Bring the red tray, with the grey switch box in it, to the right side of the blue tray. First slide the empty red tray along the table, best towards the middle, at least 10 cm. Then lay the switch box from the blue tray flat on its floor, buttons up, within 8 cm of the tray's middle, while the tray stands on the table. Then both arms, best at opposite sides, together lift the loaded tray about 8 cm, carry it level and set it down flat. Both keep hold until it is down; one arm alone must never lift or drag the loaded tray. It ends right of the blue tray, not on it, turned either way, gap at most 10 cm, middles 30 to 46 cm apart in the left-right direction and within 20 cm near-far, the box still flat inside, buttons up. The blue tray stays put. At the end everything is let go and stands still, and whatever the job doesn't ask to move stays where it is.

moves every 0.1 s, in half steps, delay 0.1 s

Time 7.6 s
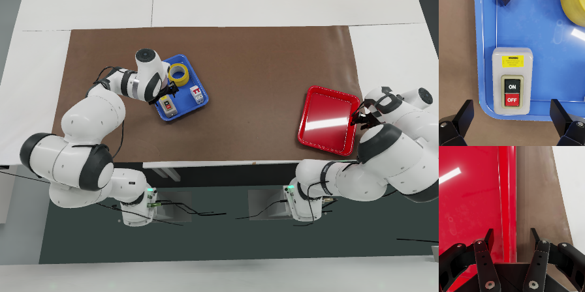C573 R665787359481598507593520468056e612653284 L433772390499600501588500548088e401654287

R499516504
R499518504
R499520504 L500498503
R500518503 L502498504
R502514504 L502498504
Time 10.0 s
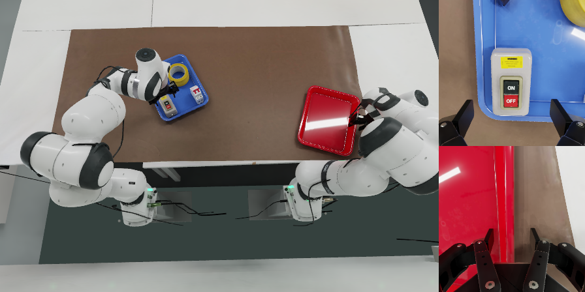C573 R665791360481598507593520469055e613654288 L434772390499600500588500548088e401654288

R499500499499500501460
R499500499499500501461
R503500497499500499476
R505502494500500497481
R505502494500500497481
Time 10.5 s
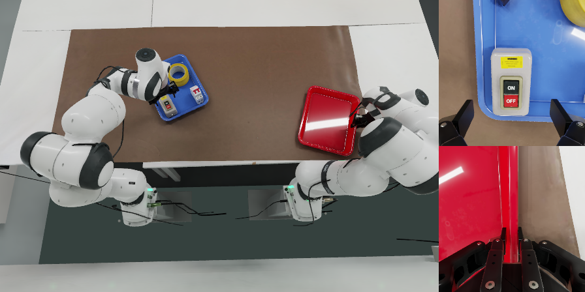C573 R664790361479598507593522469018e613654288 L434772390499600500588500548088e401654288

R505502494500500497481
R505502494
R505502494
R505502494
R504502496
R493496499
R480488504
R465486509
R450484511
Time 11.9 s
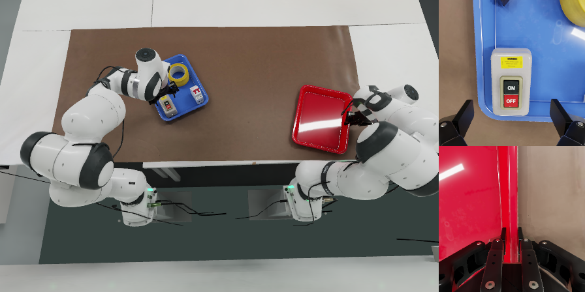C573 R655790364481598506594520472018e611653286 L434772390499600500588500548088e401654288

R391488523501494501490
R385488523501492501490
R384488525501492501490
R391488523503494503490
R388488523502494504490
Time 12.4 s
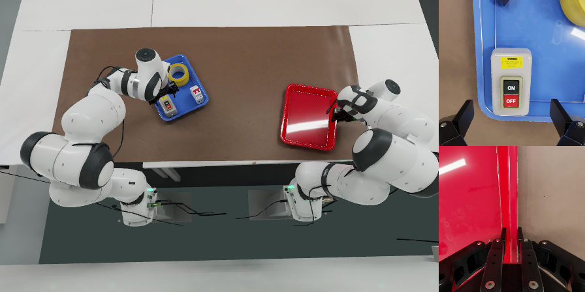C573 R639790369482598504596519478018e609653283 L434772390499600500588500548088e401654288

R384490522502494504490
R385490523503496505490
R379490523502496507490
R377488524502496507490
R384488522502498507490
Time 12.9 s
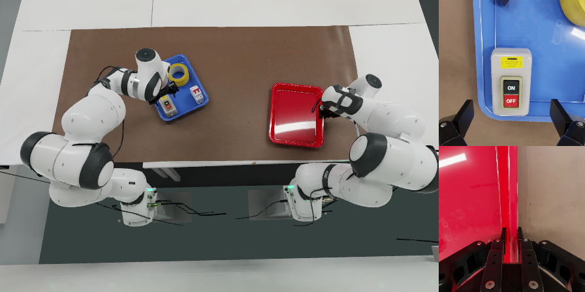C573 R624790374483598503597518485018e608653283 L434772390499600500588500548088e401654288

R381490522502498507490
R381492522502498507490
R386494519502498507490
R386496522499498507490
R386500522499498507490
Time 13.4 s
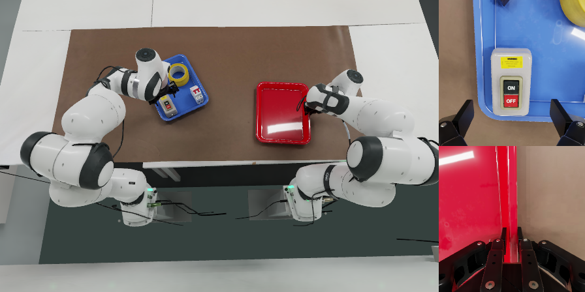C573 R605789379482598503598518491018e606653285 L434772390499600500588500548088e401654288

R391502523497498506490
R395504524497498506490
R405502525496498504490
R413502524496500504490
R423502523496502504490
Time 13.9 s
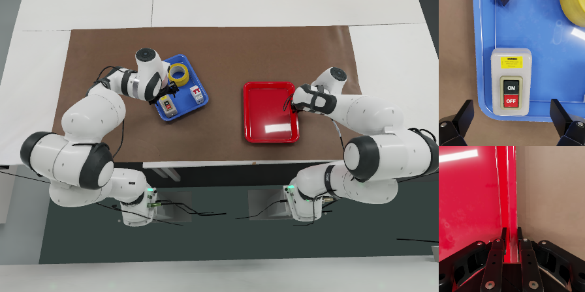C573 R592789382481598503598519495017e605653288 L434772390499600500588500548088e401654288

R432502519496502504490
R438500515496502504490
R445500513495504506490
R447500509495504506490
R448500510495504506490
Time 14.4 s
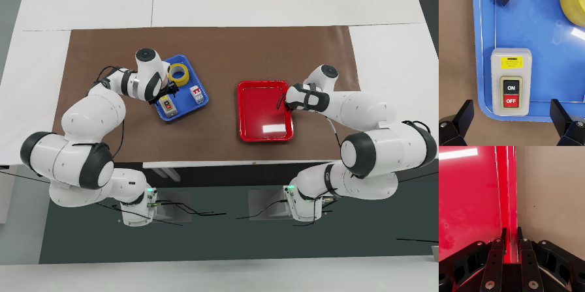C573 R585790385482598503598518498017e603653291 L434772390499600500588500548088e401654288

R448500507496504504490
R448502507496504504490
R452502505496504504490
R459502504495504506490
R463502502496506507490
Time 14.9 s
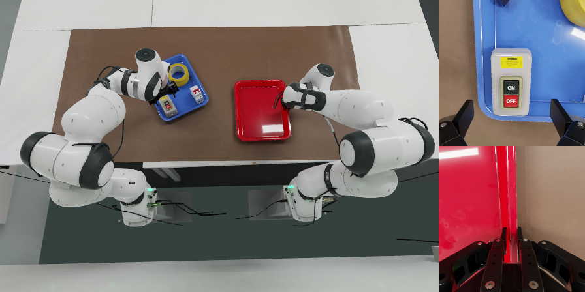C573 R582790386482598503598518498017e603653293 L434772390499600500588500548088e401654288

R466502502495506506490
R467500500496504504490
R467500500496504504490
R470502500496504504490
R479500500
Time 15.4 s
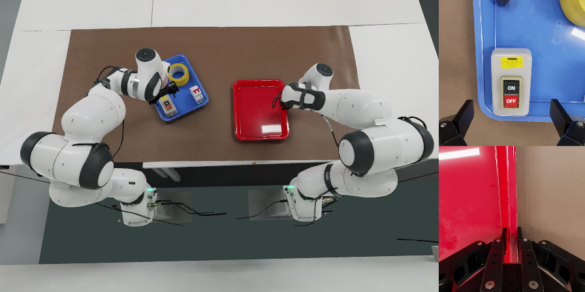C573 R579790386480598502598520497017e602653293 L433772390499600500588500548088e401654288

R489502498
R497502497
R501502496
R501502496
R501502496
R501502496
R501502496
R501502496
R501502496
R503502497
R503502497
R503502497500500500523 L499516501
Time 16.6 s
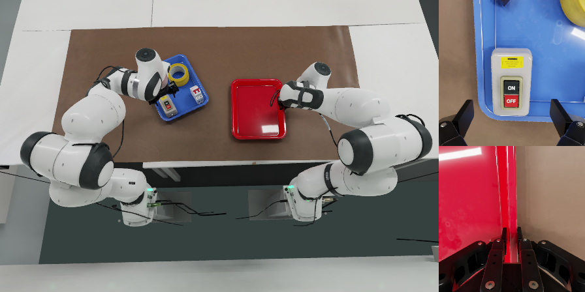C573 R577790386479598502598521496017e602653295 L433772390499600500588500548088e401654288

R503502497500500500523 L497530506500502500500
R503502497500500500523 L497548506
R504498501501500501515 L499558507
R502490507 L503560508
R502486510 L505556510
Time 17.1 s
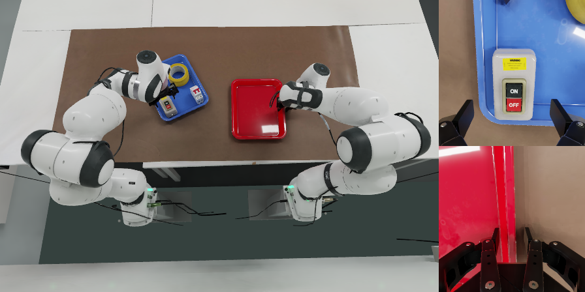C573 R577792385480598499598520495039e602653296 L433775390499600500588501547088e402654289

R502484510 L505548510
R503486508 L505542510
R503486505 L505532510
R503490503 L503530508
R503494500 L503530508
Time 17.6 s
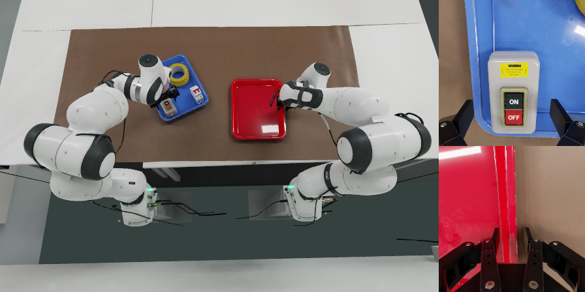C573 R577790386479598501598521495039e602653295 L433781390499600499589502546088e402654294

R503498497 L505534507
R503502494 L505534507
R503504494 L505530507
R501504493 L505524507
R503502494 L505518507
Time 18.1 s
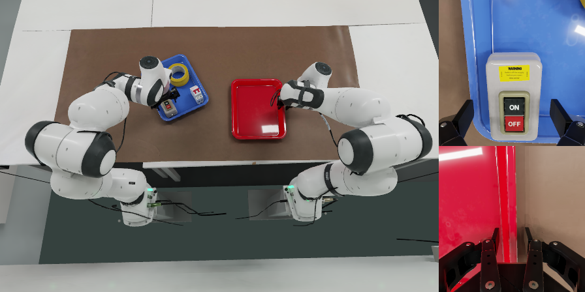C573 R577790386479598502598521496039e602653294 L433784390499600499589502546088e402654296

L505516507
L505514507
L503510505
L503506503
hold
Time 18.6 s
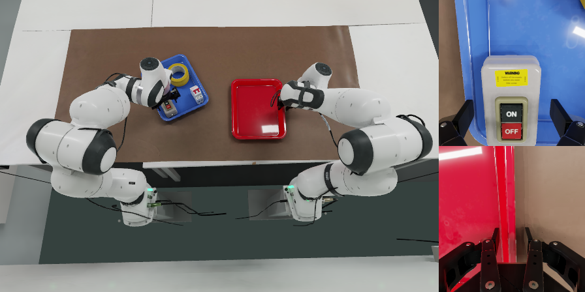C573 R578790386479598501598521496039e602653294 L433786391499600500588500547088e402655297

hold
L499496501
L499496501
L499496501
L500496500
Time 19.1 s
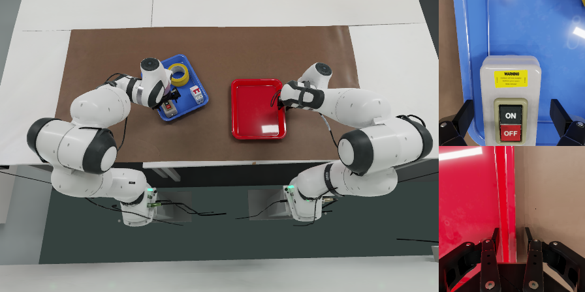C573 R578790386479598501598521496039e602653294 L433786391499600500588501547088e402655298

L500496500
L500496500
L500496500
L500496500
L500496500500500500460
L500496500500500500460
L500496500500500500460
L500498500500500500460
L499498499500500500460
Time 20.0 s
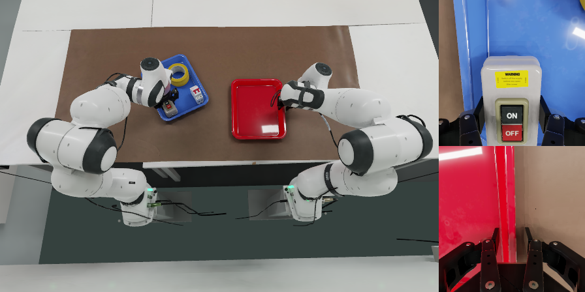C573 R578790386479598501598521496039e602653294 L433786391499600500588500547060e402655298

L499498499500500500460
L499498499500500500460
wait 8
L499478499
L499458499
L499416499
L500382500
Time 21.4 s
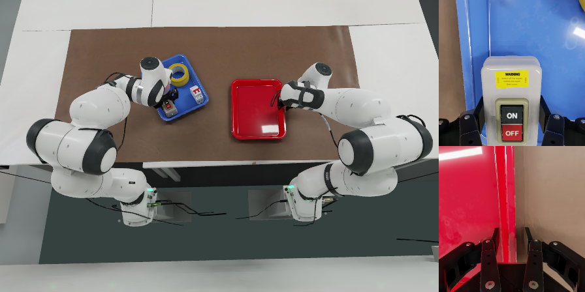C573 R578790386479598501598521496039e602653294 L433784391499600500588501547060e402655296

L523360499
L544354496
L573394493500506494490
L597438491498512493490
L613478491497516492490
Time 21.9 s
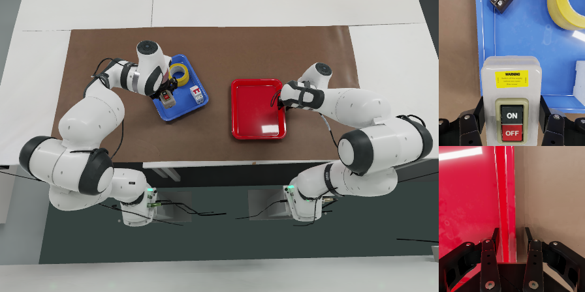C573 R578790386479598501598521496039e602653294 L437761391497600502589502546060e402654284

L592500494495512493490
L593510498493510493490
L599514503493508493490
L612516507493510493490
L595516508493508493490
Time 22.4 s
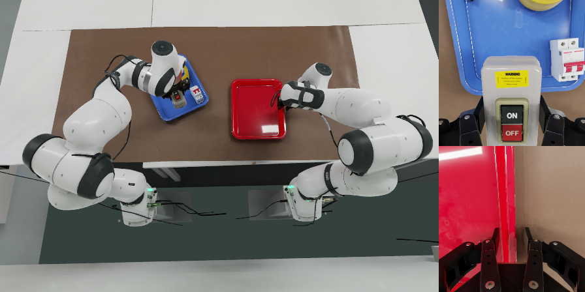C573 R578790386479598501598521496039e602653294 L451758389497600504593501538060e403654284

L600518509493508493490
L601518510493510496490
L611516508493512496490
L593516511494510497490
L593516511494510497490
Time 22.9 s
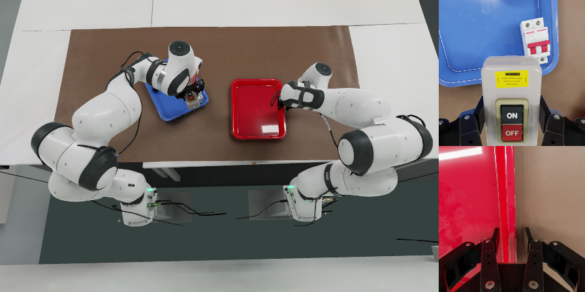C573 R578790386479598501598521496039e602653294 L467759388499600503595500532060e405655291

L594516512496510499490
L605516511496512499490
L590516511496510499490
L594518509493510499490
L597518509493510499490
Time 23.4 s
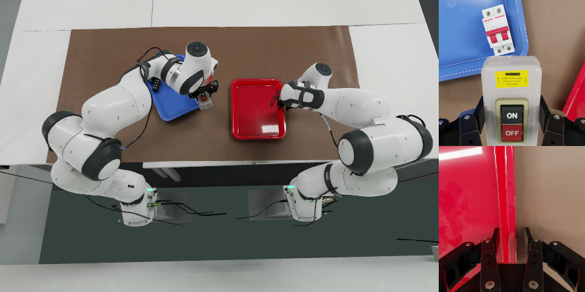C573 R578790386479598501598521496039e602653294 L482760388499600503597500524060e408656300

L608518508493512499490
L591518509493508499490
L597520509493508499490
L600520509496510499490
L611520508496512499490
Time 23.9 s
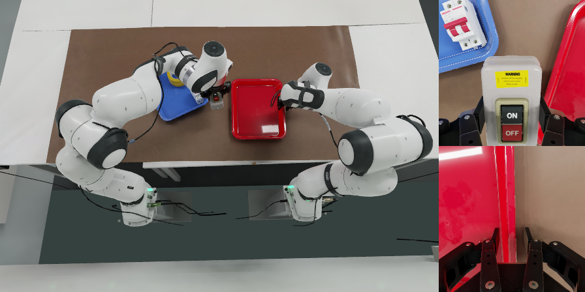C573 R578790386479598501598521496039e602653294 L495760388499600502598500519060e412658308

L592520508496510499490
L597520506493510499490
L600522509493510499490
L611522508493510499490
L592522508493508499490
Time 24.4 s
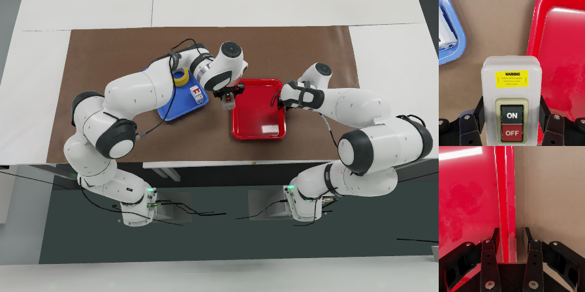C573 R578790386479598501598521496039e602653294 L509760387499600503599500511060e417663316

L597524506493508499490
L601526507494510500490
L612526507496512499490
L594524506496510499490
L594542506494508500490
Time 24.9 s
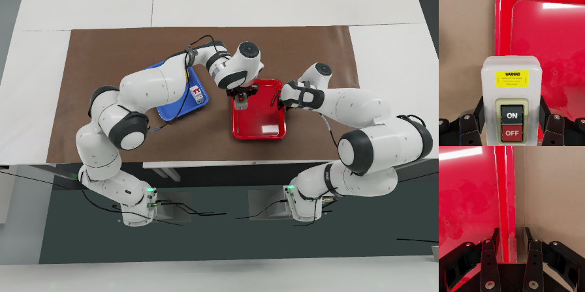C573 R578790386479598501598521496039e602653294 L524761387500600503600500504060e424669324

L591556509494508500490
L597566509494510500490
L584588508494508500490
L564598509494504500490
L544598510
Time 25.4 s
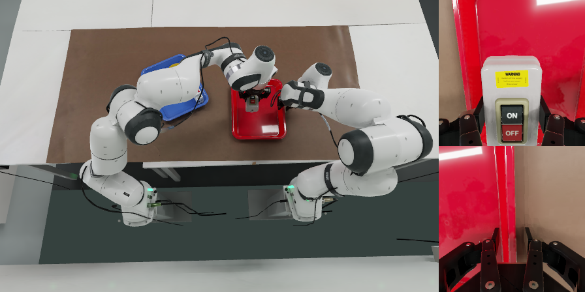C573 R578790386479598501598521496039e602653294 L538769386499600501600501497060e433678331

L535584512
L529570513
L525558511
L523552510
L522550509
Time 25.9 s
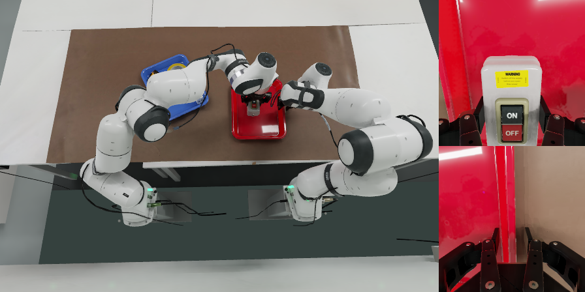C573 R578790386479598501598521496039e602653294 L540778387499600500600501497060e436684334

L522544506
L520544505
L520546505
L517546505
L517546505
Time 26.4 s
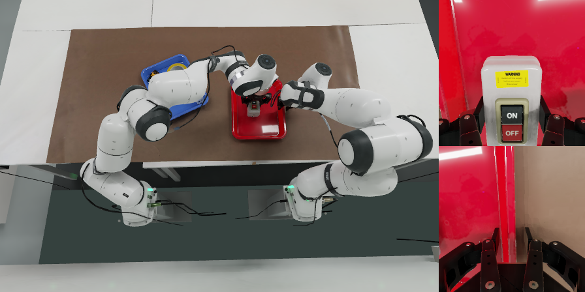C573 R578790386479598501598521496039e602653294 L540781387499600500600501497060e437685335

L517544505
L516540503
L517536502
L517534502
L516532503
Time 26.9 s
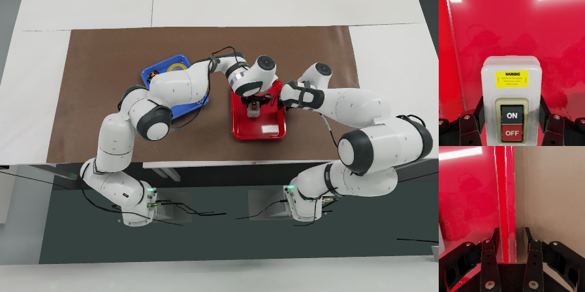C573 R578790386479598501598521496039e602653294 L540783387499600500600501497060e438686335

L516532503
L516532503
L514530502
L510520501
L509508502
L506506503
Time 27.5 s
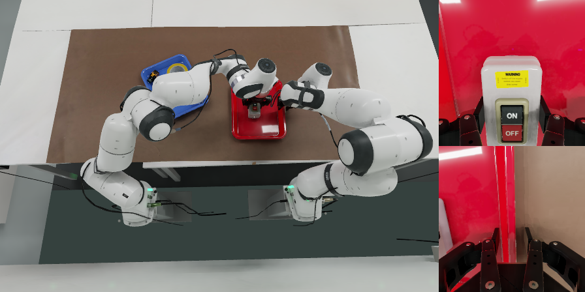C573 R578790386479598501598521496039e602653294 L542786387499600500600501497060e439687335

L504506501
L503506503
L501506501
L501506501
L500506500
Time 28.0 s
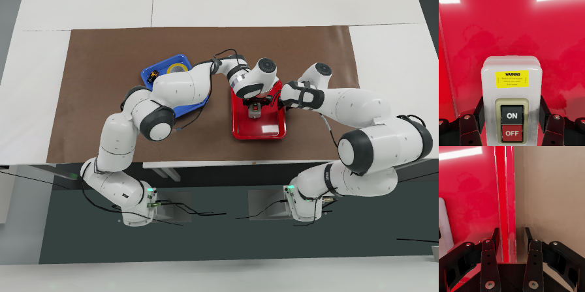C573 R578790386479598501598521496039e602653294 L542786388500600500600500498060e439687336

L500506500
L500506500
L500506500
L499506499
L499506499500500500514
L499506499500500500514
L499506499500500500514
L499504499500500500510
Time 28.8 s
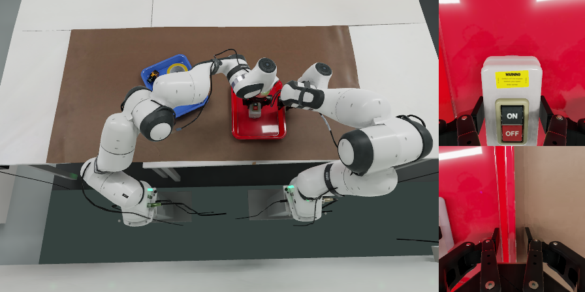C573 R578790386479598501598521496039e602653294 L543787388500600500600500498074e439688336

L499496499
L497486500
L497480503
L497482500
L494486497
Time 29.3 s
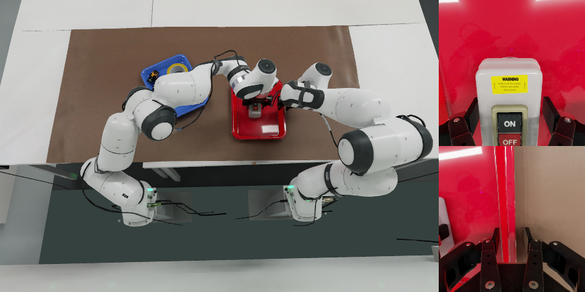C573 R578790386479598501598521496039e602653294 L543788388501600500600499498074e440689336

L491490495
L491492495
R499502501 L488474495
L488458495
L478434494
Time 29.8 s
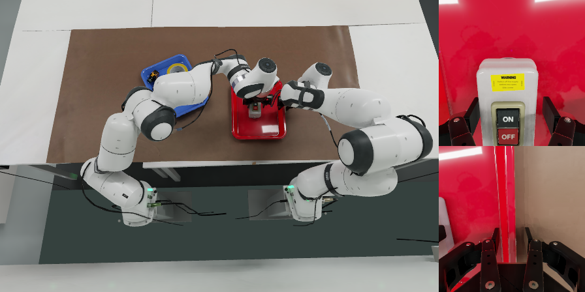C573 R578790386479598501598521496039e602653294 L543786388501600501600499498074e439688336

R497504500 L470418495497500497500
R497504500 L471428493496500496500
R497504500 L446454489494500489500
R497504500 L421484483492502485500
R497504500 L400502483492504479500
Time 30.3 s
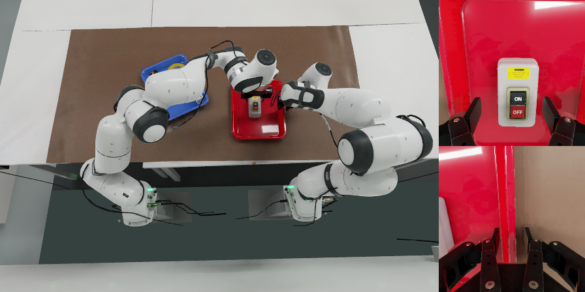C573 R578790386479598501598521496039e602653294 L538773390503600503600497499074e433680332

R496504502 L416508483492504482500
R497504503500498500500 L410508481495504482500
R497502503 L411506479496504480500
R497502503 L405506477496504478500
L424504480498504482500
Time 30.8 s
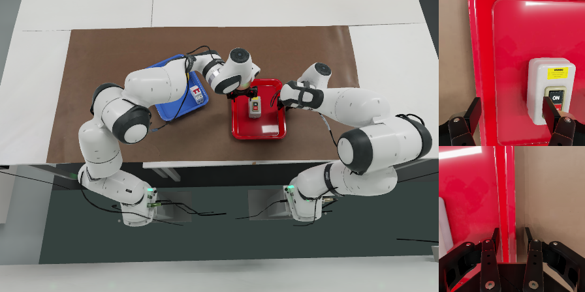C573 R578790386479598501598521496039e602653295 L525774391513599501599487499074e422671328

L442526483498504487500
L468544482498504490500
R499500501 L488556481498504490500
L496548483497502489500
R499502501 L504544490497502492500
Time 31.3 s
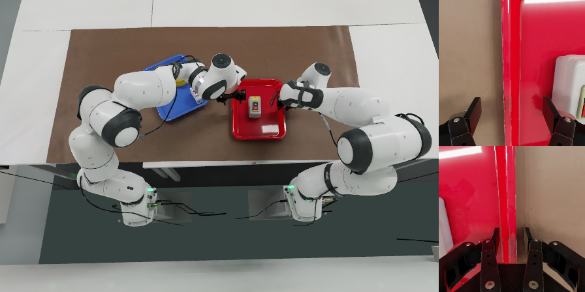C573 R577791386479598501598521496039e602653295 L515779389517599501599483499074e417666324

L510540495497502492500
L514538499497502492500
L517538502497502492500
L517534502497504495500
L516532503497504495500
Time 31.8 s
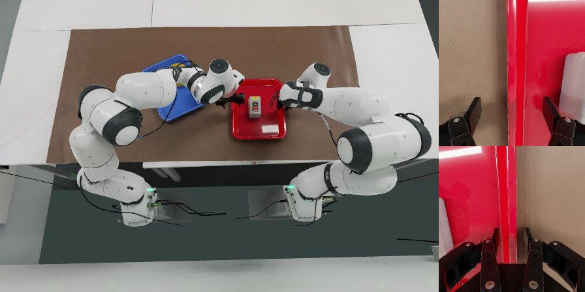C573 R577791386479598501598521497039e602653295 L514784388518598501598482499074e417667325

L516532503498504493500
R499500501 L516532506500504494500
L514534505500504494500
L514530505500504494500
L514524505
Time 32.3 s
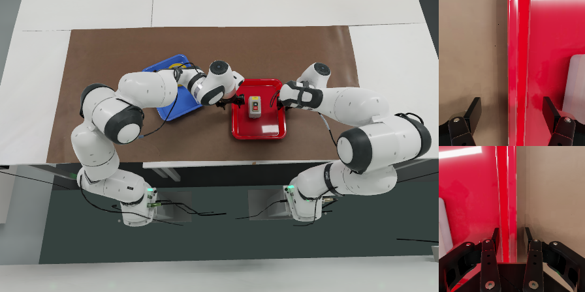C573 R577791386479598501598521497039e602653295 L515788388519598500598481499074e417668327

L512520505
L512516505
L512514505
L510514504
L507512501
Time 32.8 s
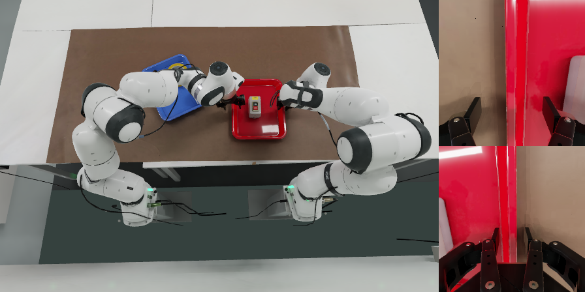C573 R577791386479598501598521497039e602653295 L515789388520598500598480499074e418669328

L504506501
hold
L501496501
L501494501
L500494503
L500494503
L501494501
L500496500
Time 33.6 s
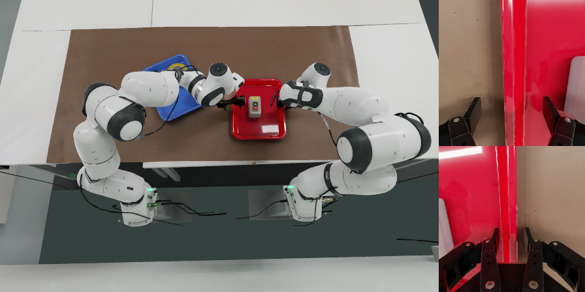C573 R577791386479598501598521497039e602653296 L516791388521598500598479498074e418670329

hold
hold
hold
R500500500500498500460 L499498499499500501460
R500500500500498500460 L499498499499500501460
R500500500500500500461 L499498499499500501460
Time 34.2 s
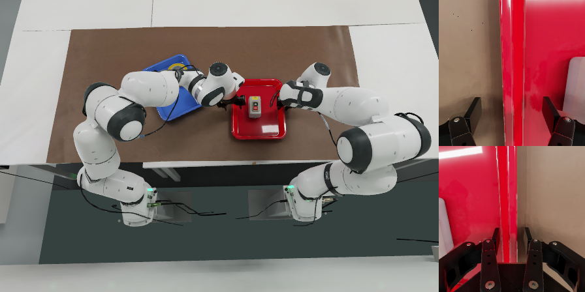C573 R577791386479598501598521497031e602653296 L516790388522598500598478498065e418670329

R501500499500500500477 L499500499499500501460
R503502497499500499481 L499500499499500501460
R503502497499500499481 L499500499499500501468
R503502497499500499481 L499500499500500500479
L500500500500500500482
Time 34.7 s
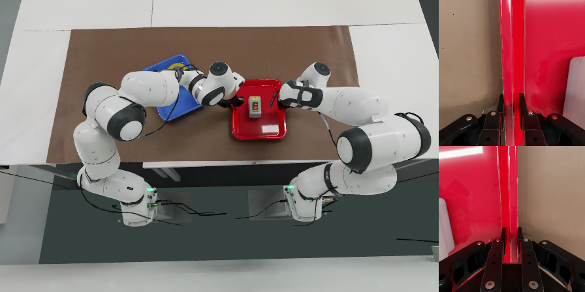C573 R577791387479598501598521497018e602653296 L516790388521598499598479498019e418670329

L500500500500500500482
L500500500500500500482
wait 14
R501480499 L500478500
R501458499 L500458500
R501426499 L499424501
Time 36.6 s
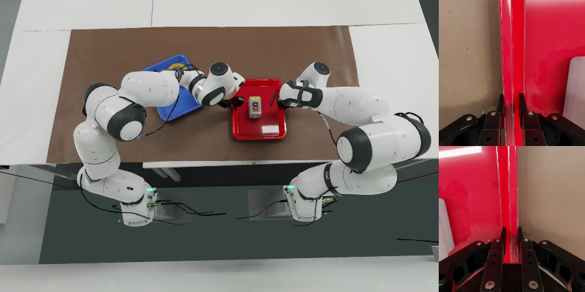C573 R577790386480598499598520497019e602653294 L517790388521598499598479497019e418669328

R499396501 L496394502
R489378515506498503490 L486378512503496500490
R480374525509498502490 L478372518503494500490
R470402548509490502490 L469402526503486500490
R464434570506482503490 L463436529503478500490
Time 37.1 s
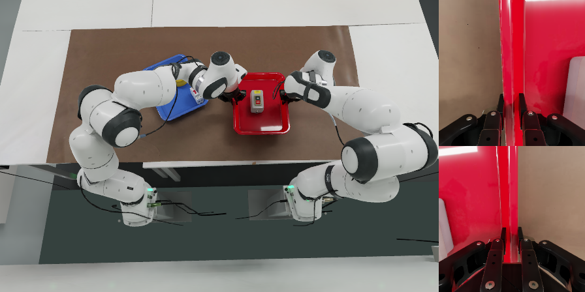C573 R577776389480598498598520498019e603653289 L517775390520598499598480498019e417666324

R461462586504474501490 L459466531501472499490
R467482570503478503490 L467484522499476499490
R462494579503476503490 L463494526499474499490
R457494587503474503490 L460494529500472500490
R453494597503470503490 L458494535500468500490
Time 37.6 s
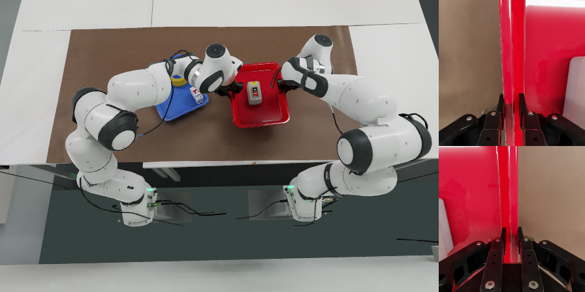C573 R573770400481598497598519508019e601653296 L513770395520598502598480508019e415664321

R460492577503476505490 L465492527501474499490
R458490583503476505490 L463492532501474499490
R455488586503476505490 L464490535503472500490
R450486598505472507490 L461490540503470500490
R459486579505478507490 L466490534503476500490
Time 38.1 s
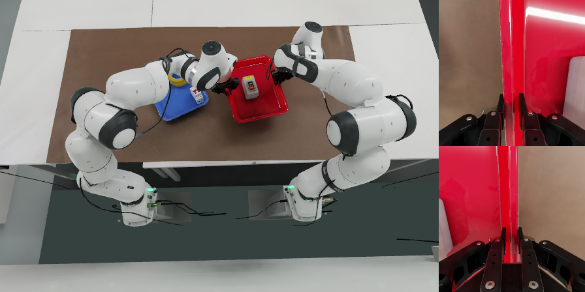C573 R568771412482598494596519521019e597656310 L509770399520598503596480521019e414664321

R455488583505478507490 L465490536503474500490
R452488589505476507490 L465492539503472500490
R449486599505472507490 L464492543503470500490
R455488583505478507490 L469492537504474501490
R455504583505478507490 L469510537504476501490
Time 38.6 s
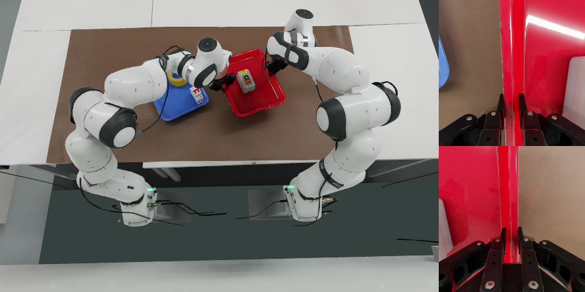C573 R561771426483598490592519534019e593662323 L505770405520598506592479535019e414665322

R456522582506478505490 L471530538504476501490
R461524573506482505490 L474534535504480501490
R472542555506486505490 L480554528504484501490
R480550541506490505490 L484562521504488501490
R485552529506492505490 L488564513504490501490
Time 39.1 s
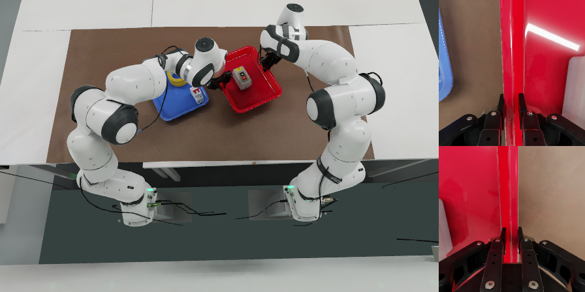C573 R557779435484598488589520541019e590668334 L503776409519598507589479542018e414666325

R486534525507494507490 L486548512504492501490
R486526522509494508490 L485540511506494503490
R484518521510496507490 L485532511506494503490
R484514521509496508490 L484528509506494503490
R484512518509496508490 L485526508506494503490
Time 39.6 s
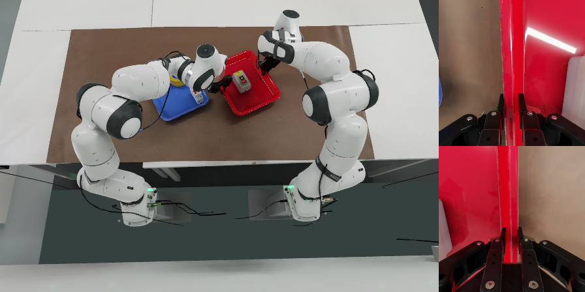C573 R557787435485598487589519541019e589671338 L503784410519598507588480542018e415669329

R484506518509496508490 L485520508504494501490
R484504518509496508490 L485520508504494501490
R484504518510496509490 L483520507504494501490
R484500518510496509490 L483516507506494503490
R484500518510496509490 L483516507506494503490
